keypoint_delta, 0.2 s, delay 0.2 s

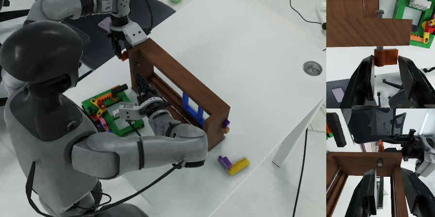R -68 905 684, -41 7 91, -3 -100 6, 32. L -116 913 793, 4 96 -27, -73 -15 -66, 32. Camera 1054, 0 84 55, 100 0 0

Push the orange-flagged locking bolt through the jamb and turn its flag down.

R500500500500505500500496500 L505500495502501503495499497
